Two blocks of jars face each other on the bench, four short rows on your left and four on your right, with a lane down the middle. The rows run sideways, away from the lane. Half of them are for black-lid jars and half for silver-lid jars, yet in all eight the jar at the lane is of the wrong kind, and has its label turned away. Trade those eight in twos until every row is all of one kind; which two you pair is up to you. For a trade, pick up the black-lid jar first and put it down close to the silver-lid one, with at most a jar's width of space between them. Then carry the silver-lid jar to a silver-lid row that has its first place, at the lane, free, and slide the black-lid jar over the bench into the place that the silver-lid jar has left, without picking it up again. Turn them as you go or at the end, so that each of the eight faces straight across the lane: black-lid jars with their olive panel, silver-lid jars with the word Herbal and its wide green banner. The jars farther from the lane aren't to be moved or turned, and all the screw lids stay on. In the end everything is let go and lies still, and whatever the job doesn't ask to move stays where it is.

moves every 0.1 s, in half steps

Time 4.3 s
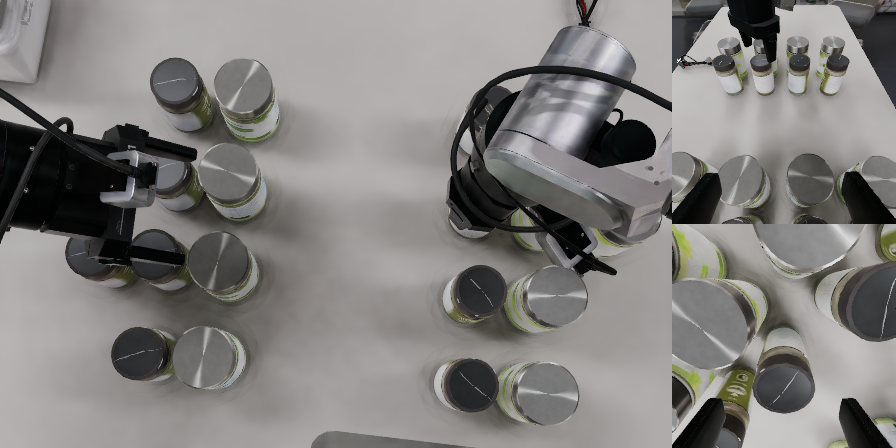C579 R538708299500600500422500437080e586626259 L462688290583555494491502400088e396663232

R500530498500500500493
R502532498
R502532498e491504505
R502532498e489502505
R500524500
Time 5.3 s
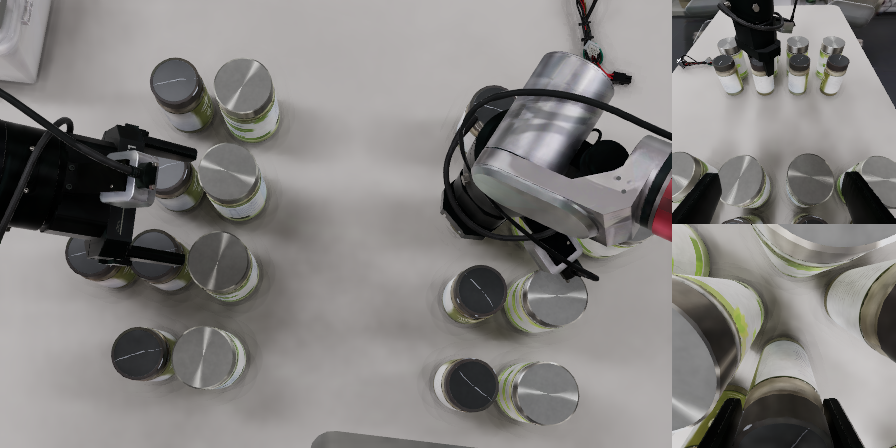C579 R538720299500600500423500437057e583630260 L462688290583555494491502400088e396663232

R500502498500500500486
R500502498500500500486
R492494497
R483488496
R469476496
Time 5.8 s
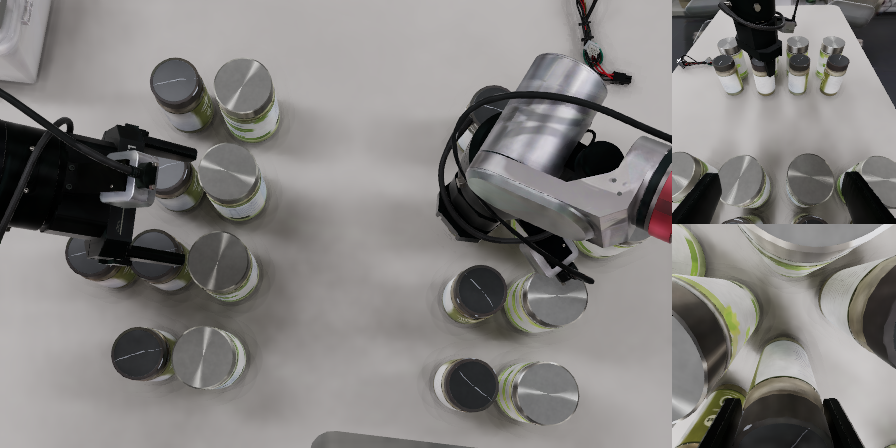C579 R537719298501600500422501437057e582630260 L462688290583555494491502400088e396663232

R459470497
R451466498
R451466498
R468478500
R488492501
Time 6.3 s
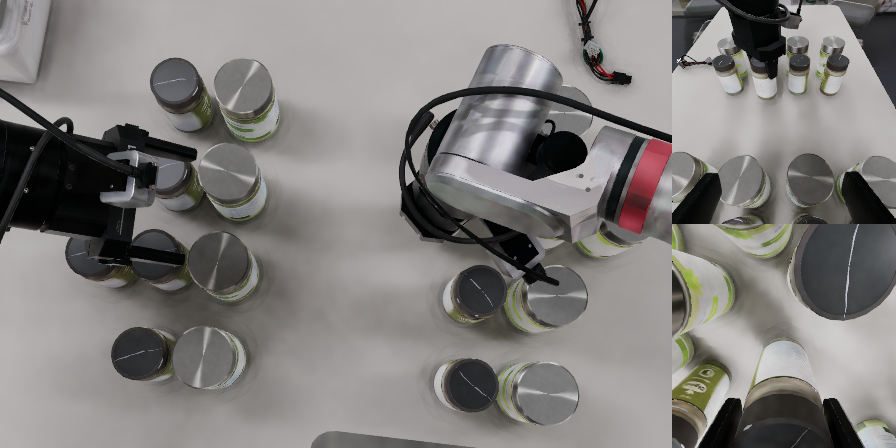C579 R527713297500600500423500437057e577628263 L462688290583555494491502400088e396663232

hold
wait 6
R488498499500508500490
R477498497500516500490
R476500499500516500490
R476500499500516500490
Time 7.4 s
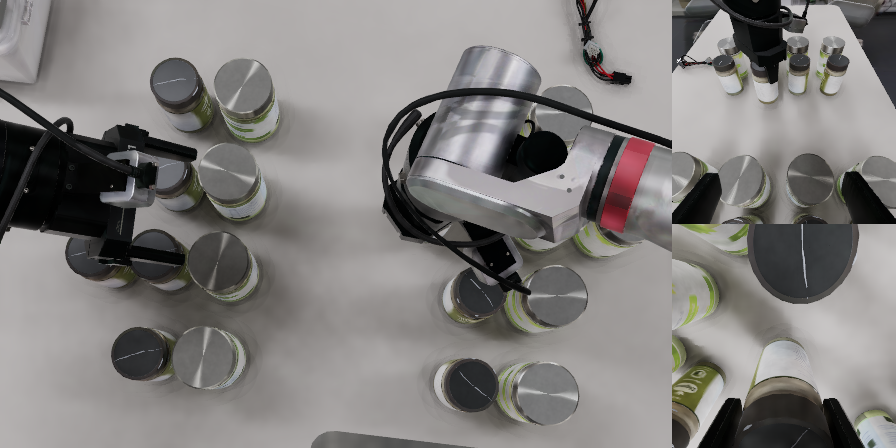C579 R522712296500600500416500445057e575628264 L462688290583555494491502400088e396663232

R474500499500518500490
R476500499500516500490e477486511
R476500499500516500490e477484511
R476500499500516500490
R477502497500516500490
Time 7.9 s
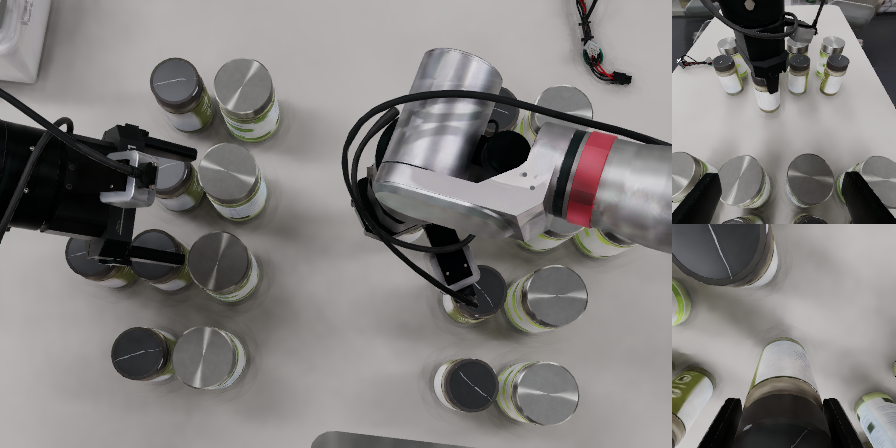C579 R515712295500600500409500459057e569627267 L462688290583555494491502400088e396663232

R478502499500516500490
R476502499500518500490
R476500499502516500490e475490509
R476500499502516500490e475488509
R476502499500516498490
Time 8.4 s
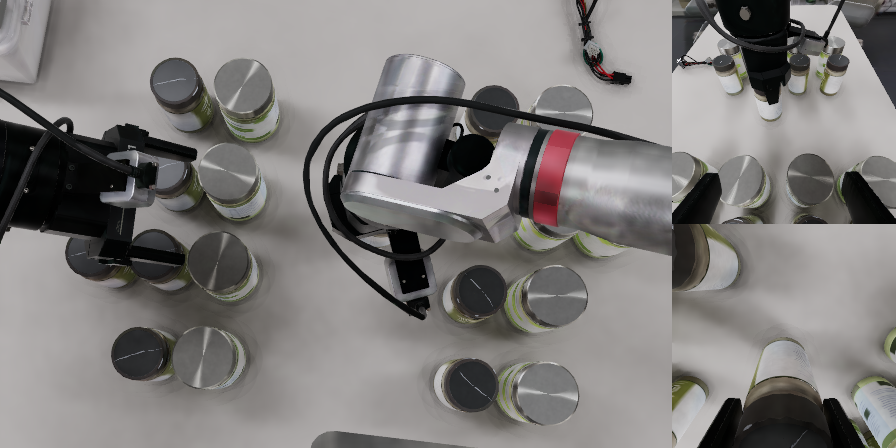C579 R509712295500600500404500473057e564626268 L462688290583555494491502400088e396663232

R477504497500516498490
R477506497500516500490
R478510499500516500490
R476512499500516500490
R475512497500516500490
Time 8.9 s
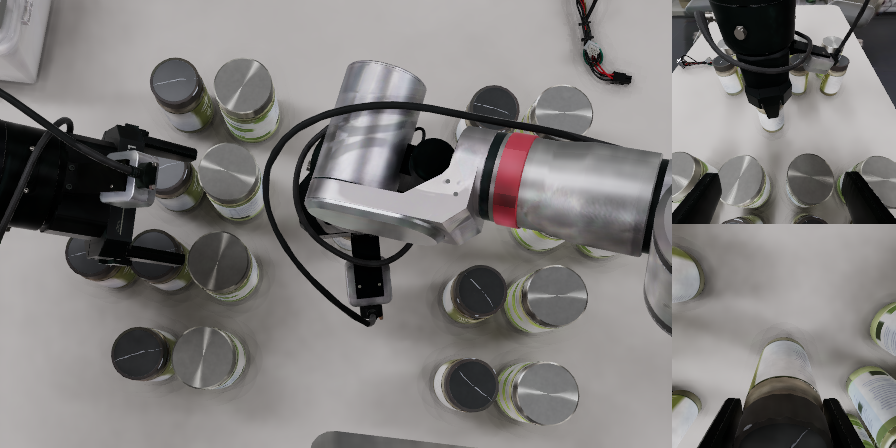C579 R502714294500600500401500490057e557628269 L462688290583555494491502400088e396663232

R475512497500518500490e472498503
R475510497500516500490e472498503
R478510499500516500490
R477512497500518500490
R477512497500516500490
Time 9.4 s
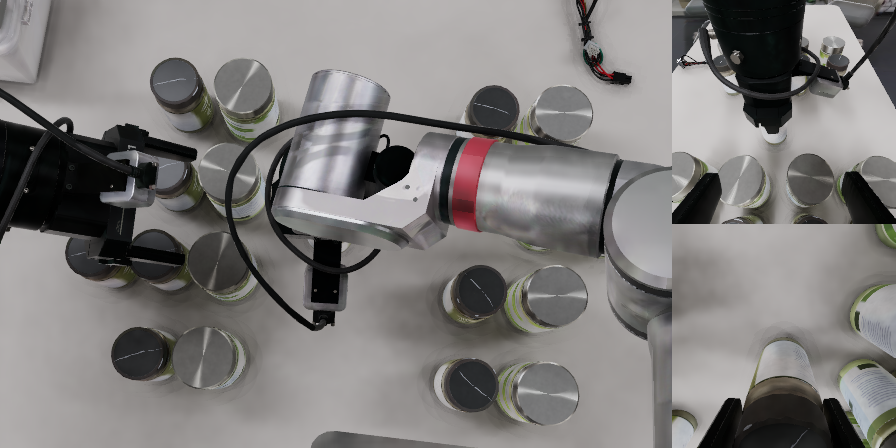C579 R496716293500600500400500505057e551629269 L462688290583555494491502400088e396663232

R475512497500516500490
R475512497500518500490
R475510497500516500490
R488514497500508500505
R498516500
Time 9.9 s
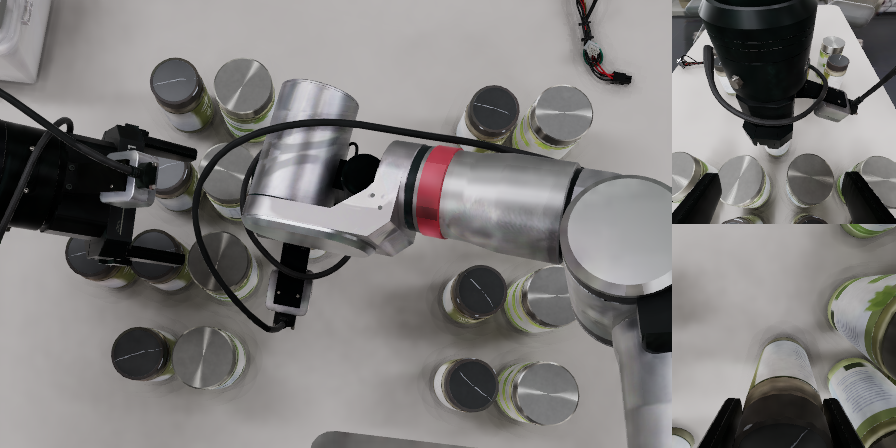C579 R490718292500600500402500517057e545631268 L462688290583555494491502400088e396663232

R502514500
R502510500
R502506500498500498515
R504504500500500498515
R504486500500500500510
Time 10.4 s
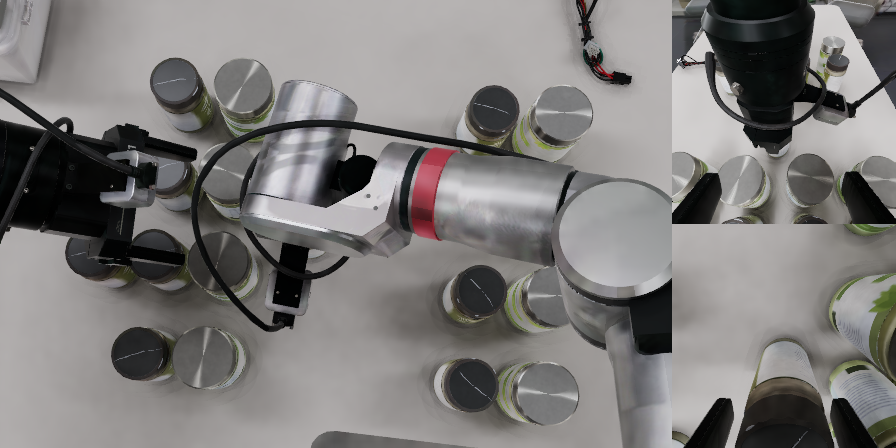C579 R490719292500600500402500517070e544631268 L462688290583555494491502400088e396663232

R504470500
R502440504e511452511
R500418502e512438513
R475426491502500500513
R445444474500500500513
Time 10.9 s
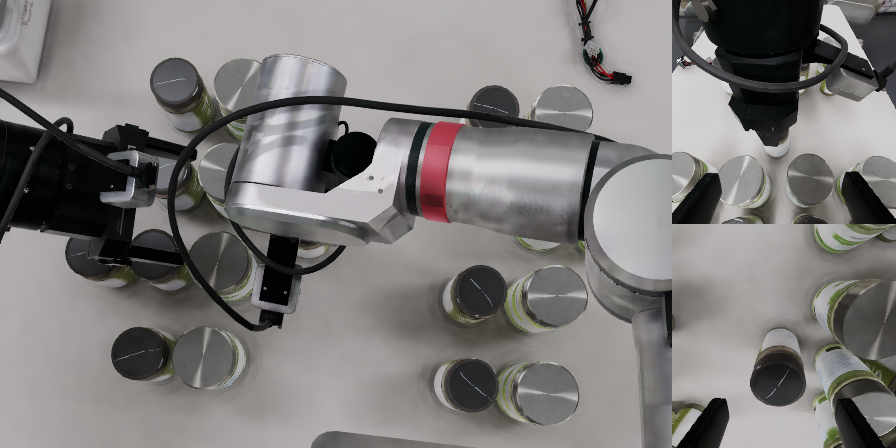C579 R488704292500600500402500518077e545622270 L462688290583555494491502400088e396663232

R459472479500536500507
R490492497500576500500
R502502502500584500500e492482501
R502502502500584500500e492480501
R504502503502546498500
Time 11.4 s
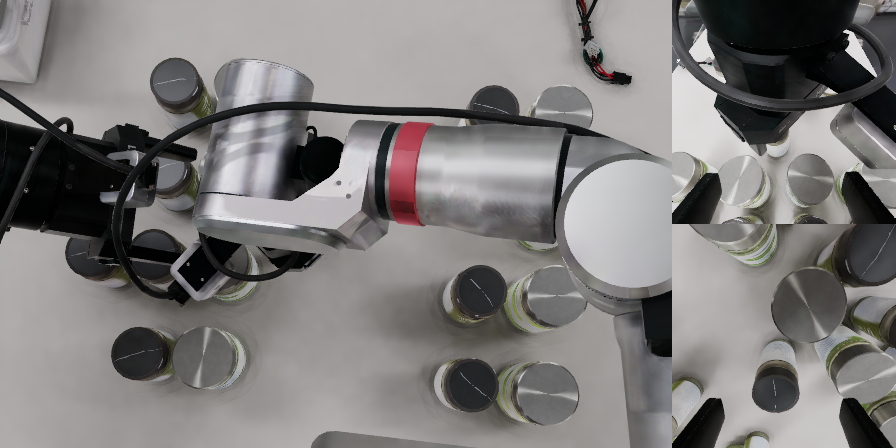C579 R482701289500600500432500573084e541617270 L462688290583555494491502400088e396663232

R502502502500508498500
hold
hold
hold
hold
L490500499500498502500e493496495
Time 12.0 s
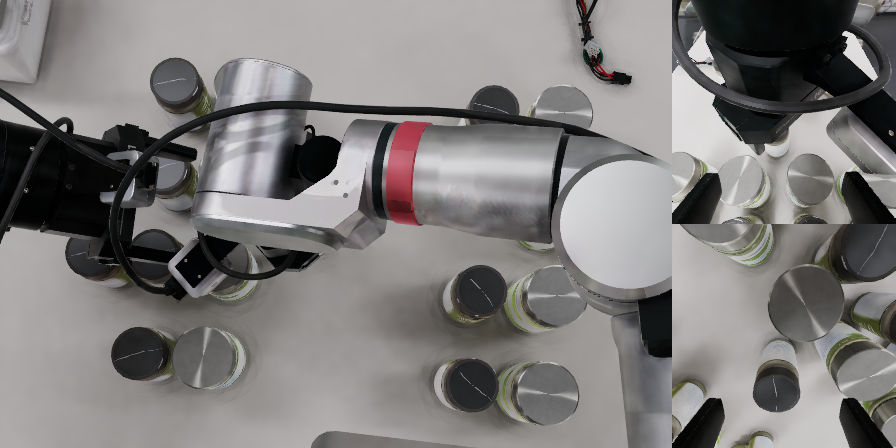C579 R483701289500600500433500574084e540617270 L461688290583555494491502400088e395661231

L463500492500494504500e473482479
L432498484499488510500e449460460
L408494475498484516500e433438448
L403486465496486519500e427418442
L408482457494490521500e431400446
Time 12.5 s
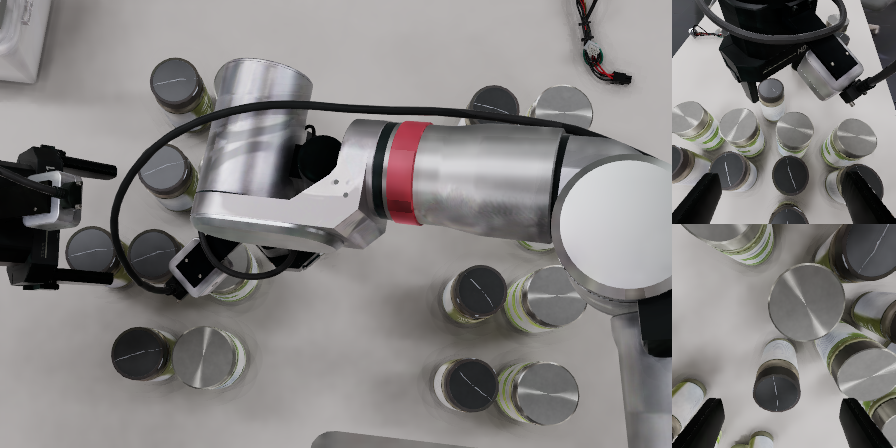C579 R483701289500600500433500574084e540617270 L442685284577564502502500400088e382647221

L426478452495494523500e440388455
L446478450492500521500e454384469
L468480451490504517500e468390486
L485486457490506515500e480406498
L496492464489506511500e491430505
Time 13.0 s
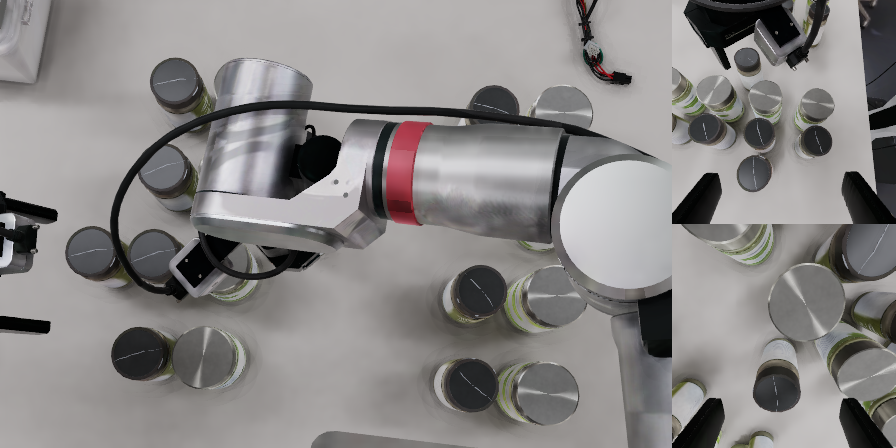C579 R483701289500600500433500574084e540617270 L432680273565575496501494400088e372622215

L499496476493504507500e497460506
L501498490e498484502
hold
hold
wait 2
R463514480490508513500e496522498
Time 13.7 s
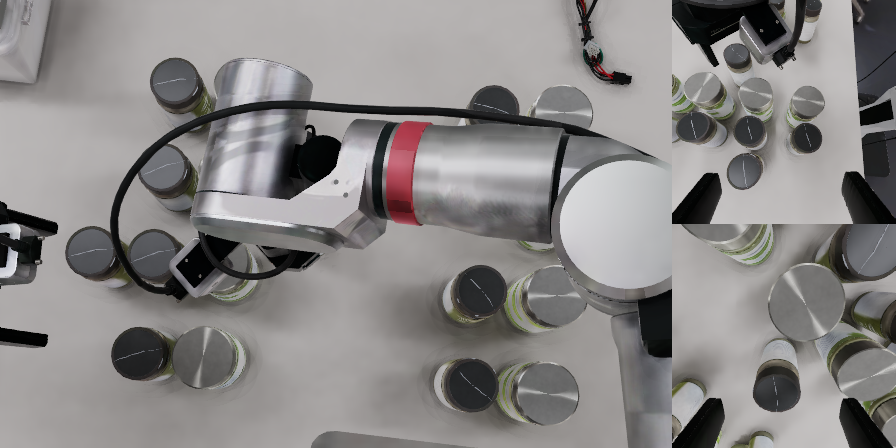C579 R481701288499600498434500575084e540618270 L432679271564577493500491400088e372617216

R397536448470522538500e485562490
R382534442467526544500e482570486
R442516469483514522500e493536493
R487502493497504504500
hold
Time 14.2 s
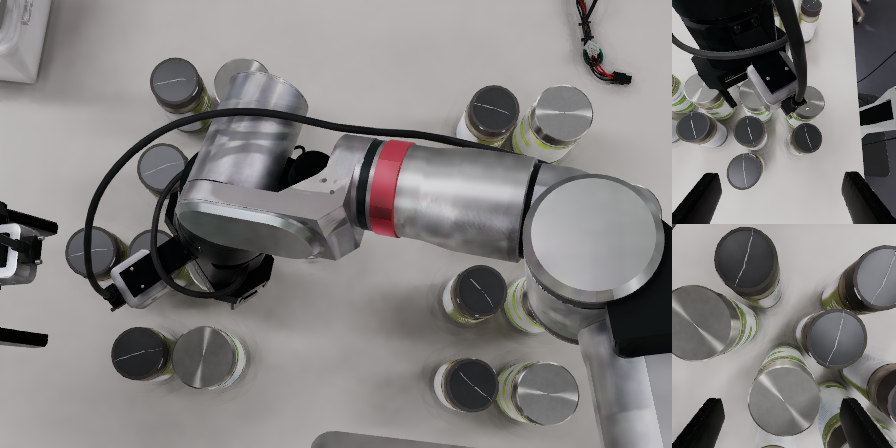C579 R466706280478596484443501582084e537628268 L432679271564577493500491400088e372617216

hold
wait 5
R500510500
R500522500
R502532500
R502532500
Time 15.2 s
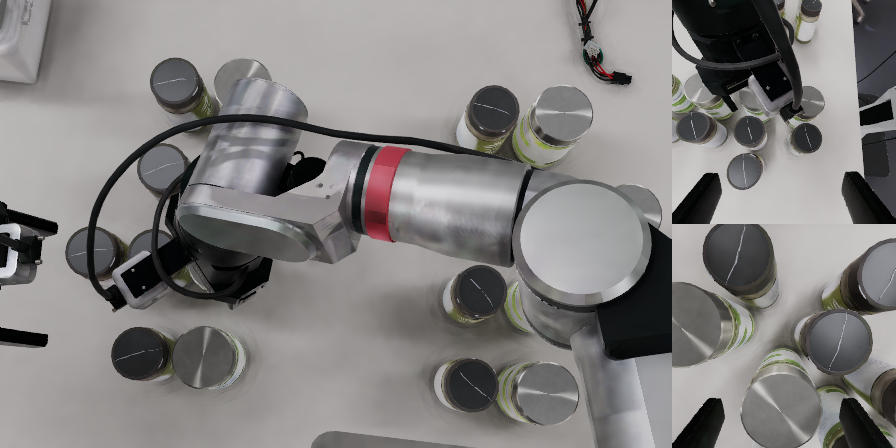C579 R465710280477596485443500582084e536629267 L432679271564577493500491400088e372617216

R504532498
R504530498
R502530500500502500490
R502532500500502500490
R504520500498500500472
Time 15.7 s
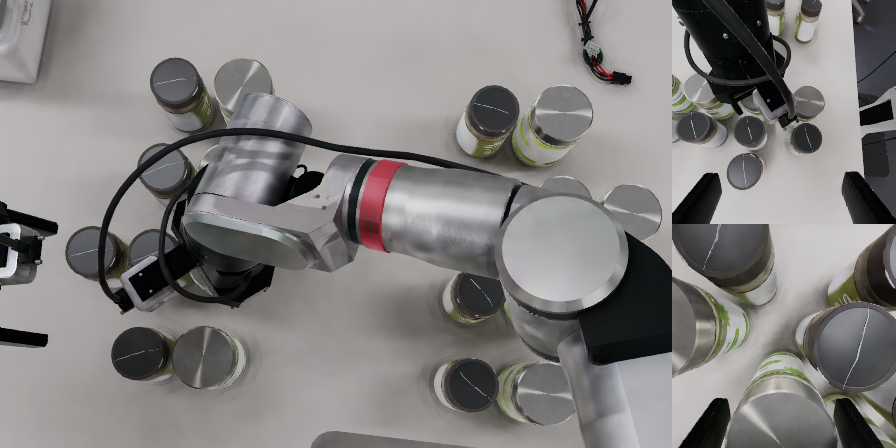C579 R465717280477596485444499583070e535634266 L432679271564577493500491400088e372617216

R504508500498500498477
R502502500500500498487
R502502498500500500487
R502502498500500500487
R510496497
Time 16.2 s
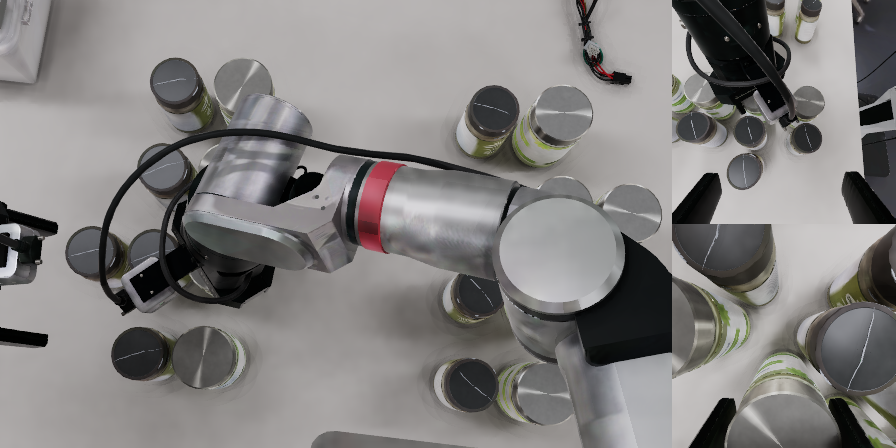C579 R465718280477596485444500583066e535634266 L432679271564577493500491400088e372617216

R517488494
R527478489
R532472484
R538470481
R540468481
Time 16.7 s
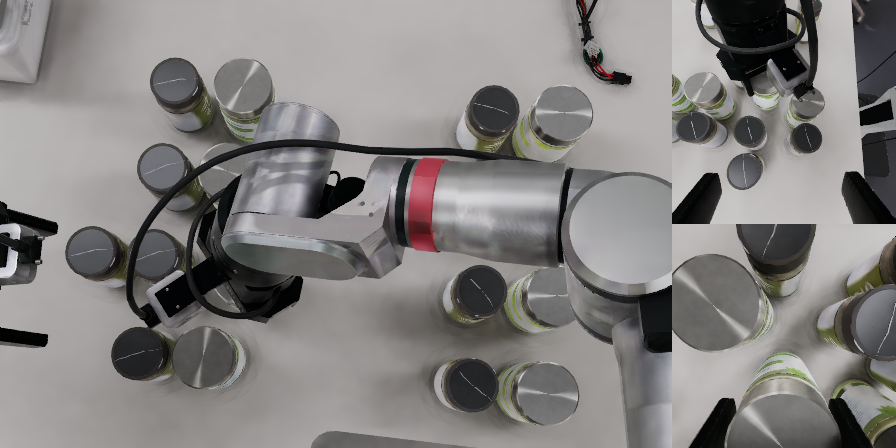C579 R472712276477596484444500583066e544630268 L432679271564577493500491400088e372617216

R525482491
R506494499
hold
hold
R509498495500506500490
R519498490500514500490
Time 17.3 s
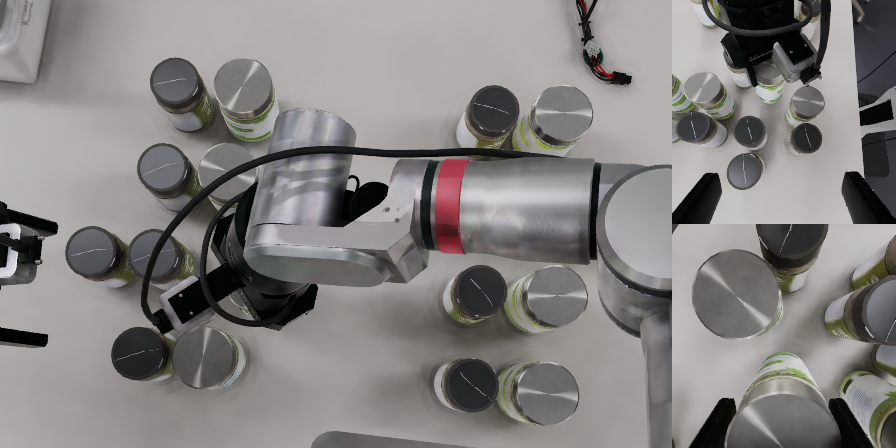C579 R477710274477596485447500585066e550628269 L432679271564577493500491400088e372617216

R525500489500516500490
R525500489500514500490
R527500491500514500490
R527500491500516500490
R527502493500516500490
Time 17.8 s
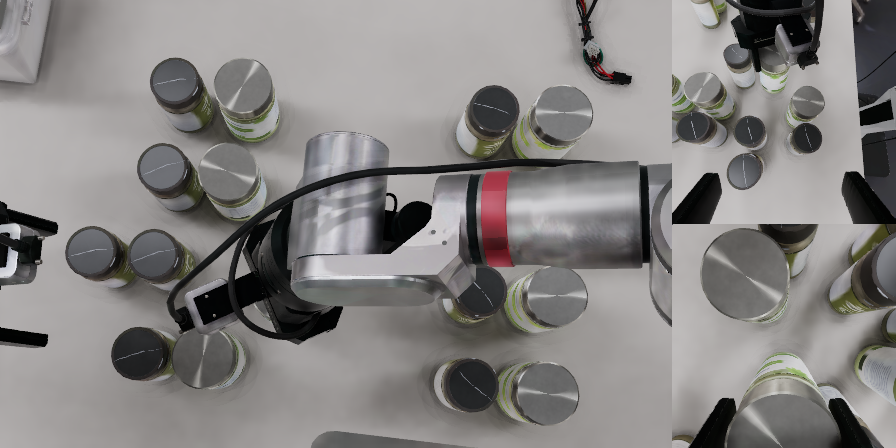C579 R483710272475596489460500592066e558626269 L432679271564577493500491400088e372617216

R527502493500514502490
R528502495500514500490
R528502497500516500490
R528500499500516500490
R528500501498514500490
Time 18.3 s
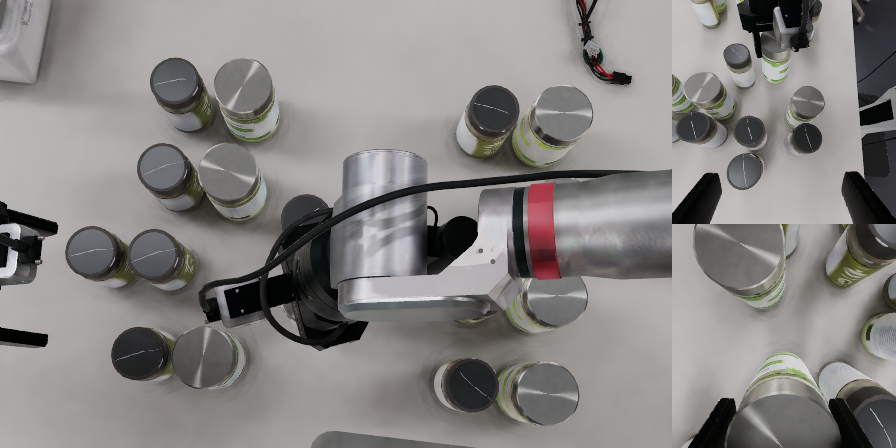C579 R490710271474596493474500597066e566624268 L432679271564577493500491400088e372617216

R527500503500516500490
R527502505500518500490
R527502505500514500490
R527500509500514500490
R525500511500516502490
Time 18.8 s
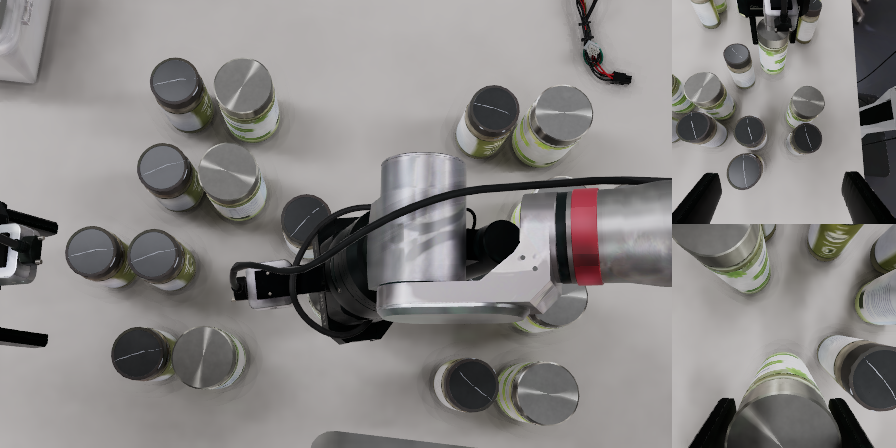C579 R497710273473596497488500599066e572624266 L432679271564577493500491400088e372617216

R524500511500516502490
R524500511498516500490
R522500514498516500490
R520500516500516500490
R522500516500516500490
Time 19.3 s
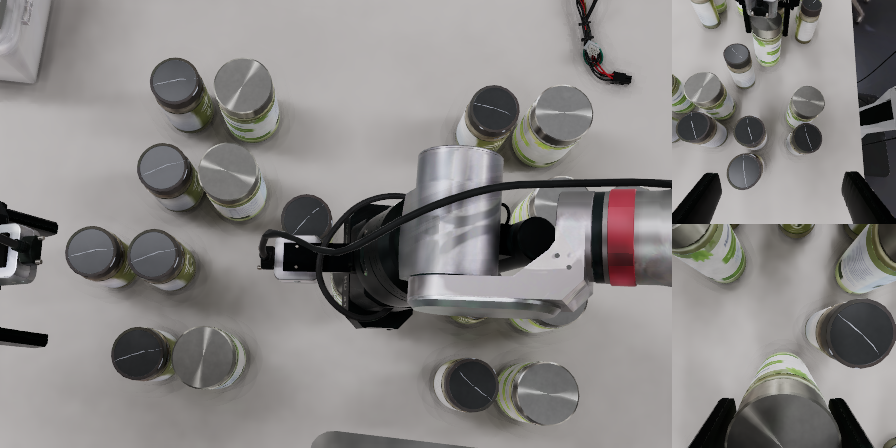C579 R504710277473596501503500600066e577623264 L432679271564577493500491400088e372617216

R522498516500516502490
R520498516500516502490
R520498516500516500490
R522500516500516500490
R522500516500514502490
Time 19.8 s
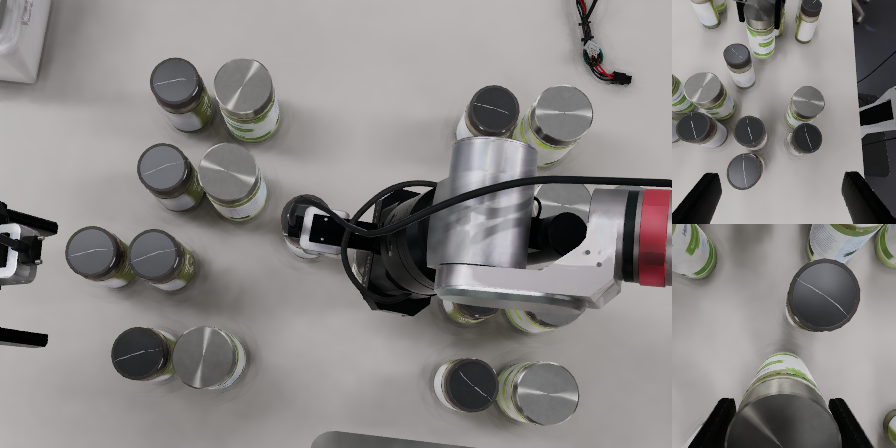C579 R509710281473596504518500598066e582622262 L432679271564577493500491400088e372617216

R520500516500516502490
R522498517500518500490
R522498516502516500490
R522498517502516500490
R522500516500516500490
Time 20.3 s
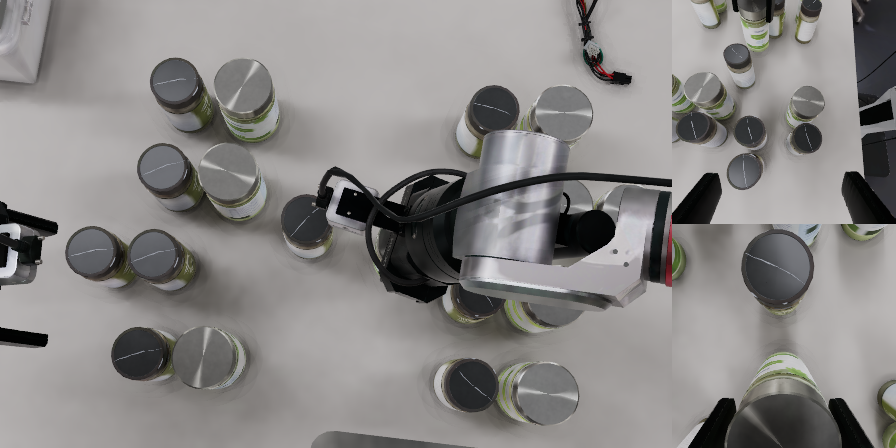C579 R515710285475596509532500595066e586622260 L432679271564577493500491400088e372617216

R520500518500516502490
R522500517500516502490
R524500517500516500490
R522500517500516500490
R522504517500516500490
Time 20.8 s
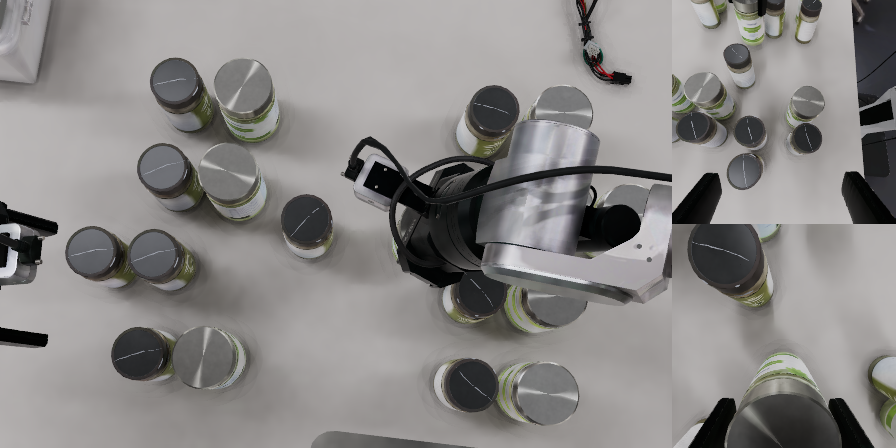C579 R521711289476596512546500589066e589621258 L432679271564577493500491400088e372617216

R524508517500516500490
R524508517502516500490
R524506515502516502490
R524508515500516502490
R526508515500518500490
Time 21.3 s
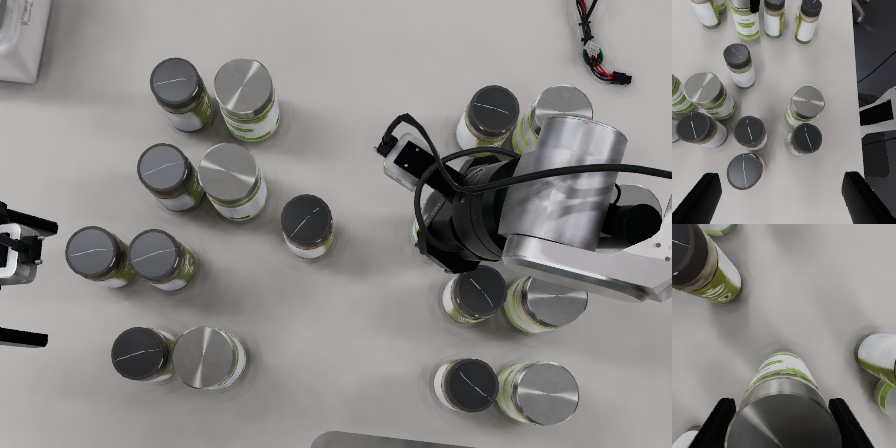C579 R527713293478596516558500581066e591622256 L432679271564577493500491400088e372617216

R524506515500516500490
R524508515500516500490
R524508515500518500490
R526508515500516500490
R526506517502516500490
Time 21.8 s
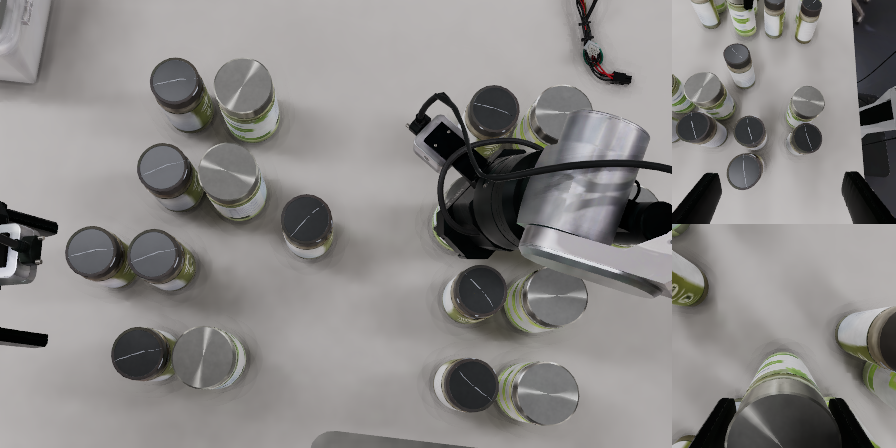C579 R533715296480596518568500573066e593623255 L432679271564577493500491400088e372617216

R524506515502516500490
R518506512500510502490
R515504510
R509508507500500500506
R502512504
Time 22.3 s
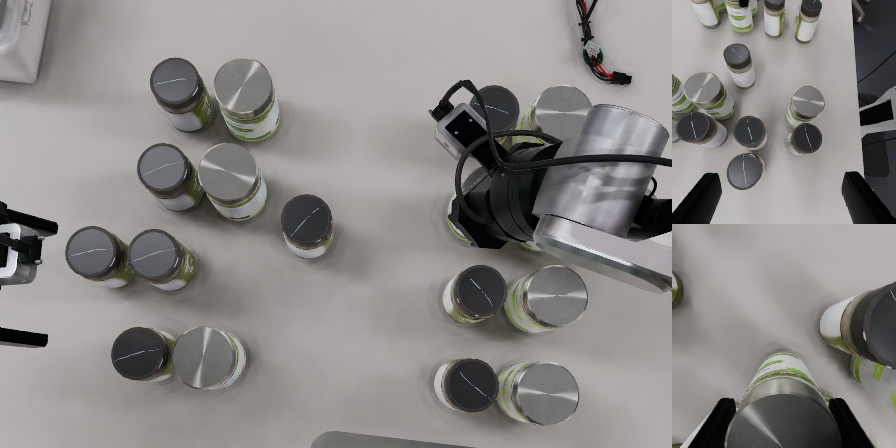C579 R538716299482596520573500568066e594624254 L432679271564577493500491400088e372617216

R498510500
R500506498
R500504500500500500516
R502502498500500500516
R502488498500500500510
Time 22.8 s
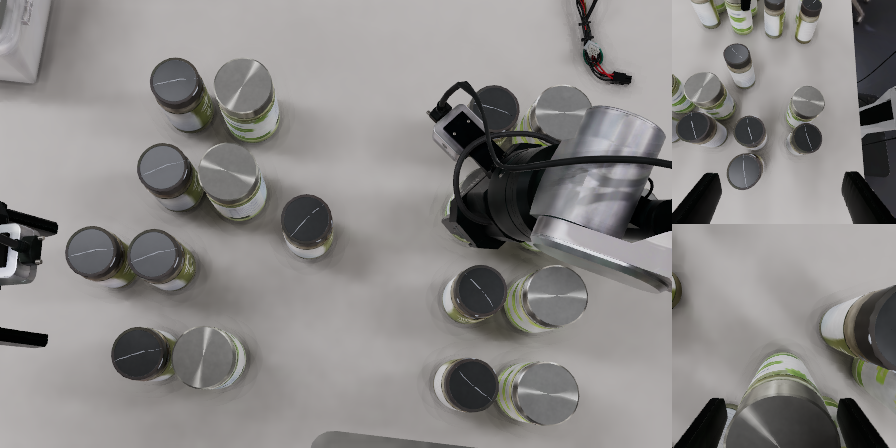C579 R537717299481596520573500568080e594624254 L432679271564577493500491400088e372617216

R502472498
R498442502
R498422504
R499450506
R500484504
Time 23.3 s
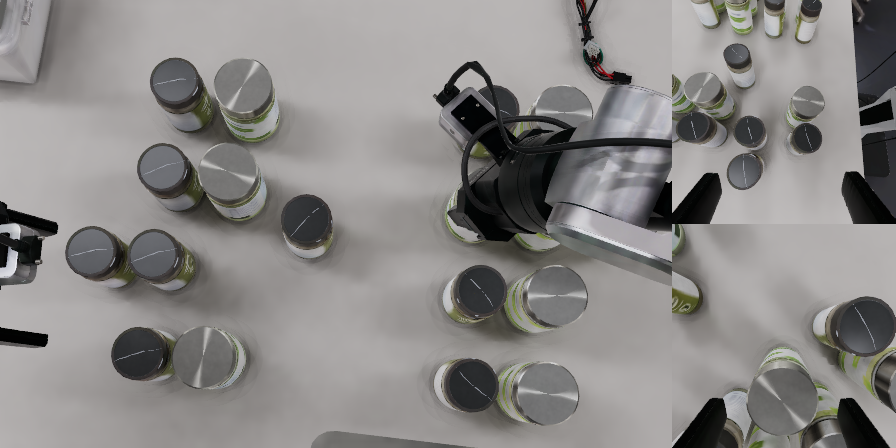C579 R537706299481596520573500568081e596617253 L432679271564577493500491400088e372617216

hold
hold
R461474497500500500483
R425448495500500500483
R440458501511452493490
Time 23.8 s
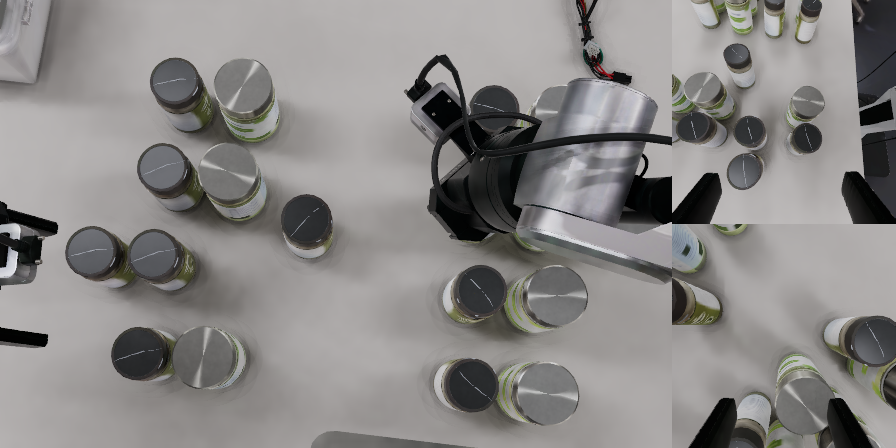C579 R529700298481596520568498573065e593616256 L432679271564577493500491400088e372617216

R482486502518408482500
R500502498519398478500
R498500500520398480500
R498500500511444489500
R500500500502490498500
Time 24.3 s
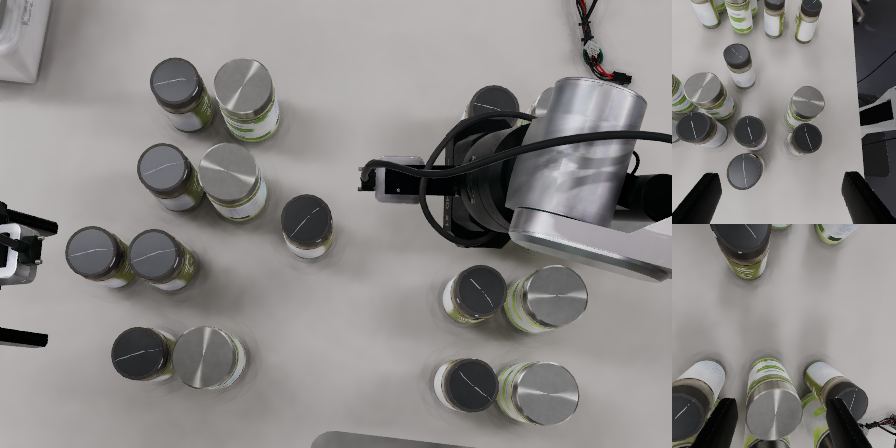C579 R528699298481596520502480598064e591613257 L432679271564577493500491400088e372617216

hold
hold
R492502503500496498500e491502507
R475510509497488494500e470510522
R451518514491478491500e442520537
R427522513487468490500e417528544
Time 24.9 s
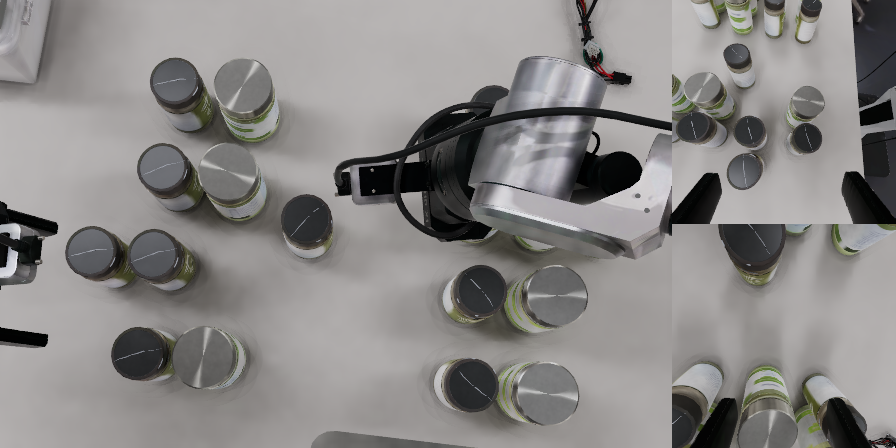C579 R523702299484598515491484598064e585615261 L432679271564577493500491400088e372617216

R408522507485464492500e401532544
R398520492483462494500e393530535
R401514482483464496500e400526524
R419508479486472498500e417520514
R450504486492482499500e448512506
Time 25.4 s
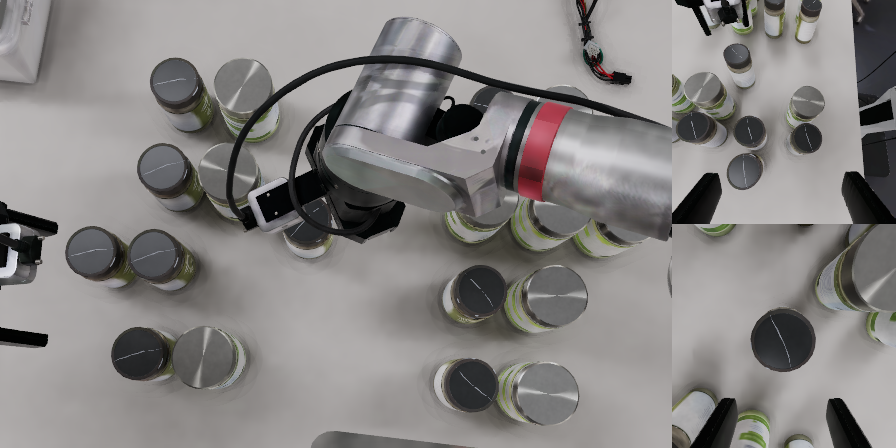C579 R499707296488599495458500591064e560623269 L432679271564577493500491400088e372617216

R479500494498494500500e480504502
R494500501
hold
hold
hold
R498510500500496502478
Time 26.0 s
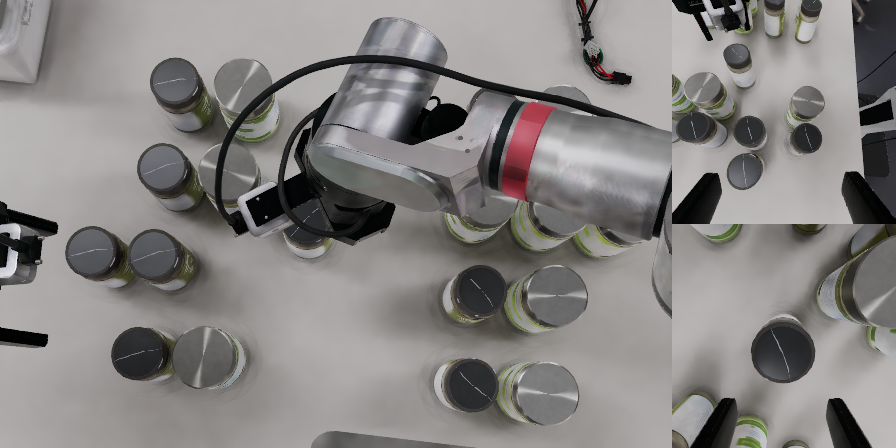C579 R497707296488599494457500590064e557623270 L432679271564577493500491400088e372617216

R498522500500494500478
R500530500498498500488
R502532498
R504532498
R502532498
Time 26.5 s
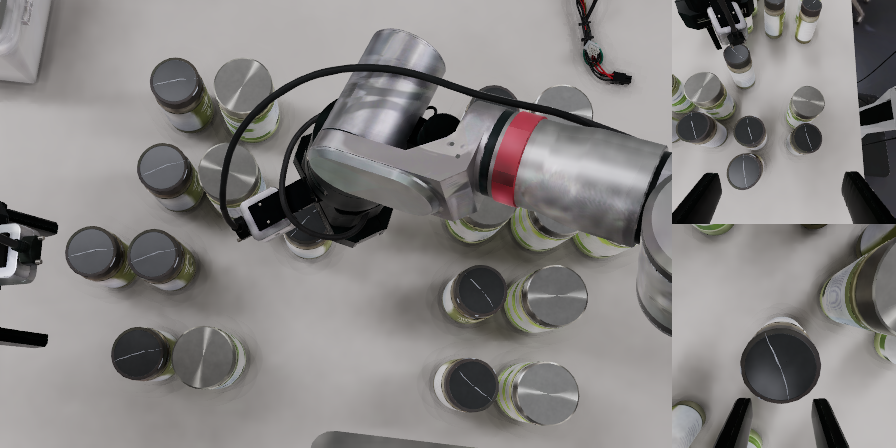C579 R497713296487599493455500589042e556627269 L432679271564577493500491400088e372617216

R502532498
R502532498
R502524498
R497522494
R491524493
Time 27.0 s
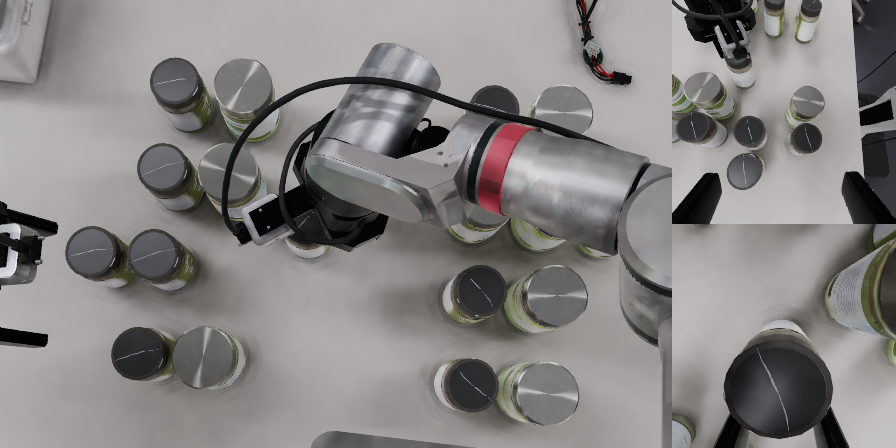C579 R496720296487599494455500589042e553631268 L432679271564577493500491400088e372617216

R491522493
R487512490
R480506486
R474504485
R474504485
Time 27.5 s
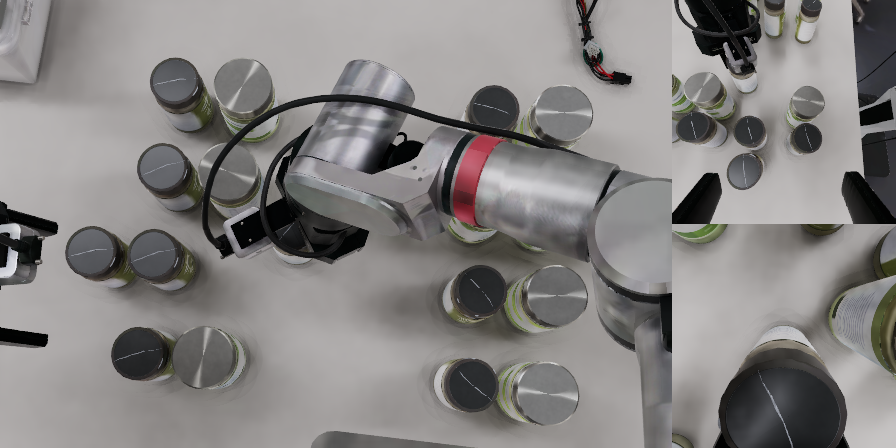C579 R491722293487599493455500589042e549633268 L432679271564577493500491400088e372617216

R476504487
R478504488
R476502489
R476500489
R475500489
